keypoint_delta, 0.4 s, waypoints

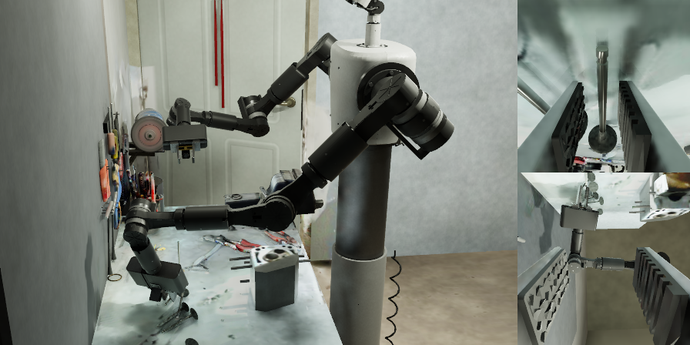R -231 630 1858, 13 40 -91, 99 -2 13, 38. L -244 888 1459, 18 87 46, -94 1 34, 20. Camera 909, 0 34 94, 100 0 0

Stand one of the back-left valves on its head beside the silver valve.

R502503497505499500496499499 L499504500520500493483501506
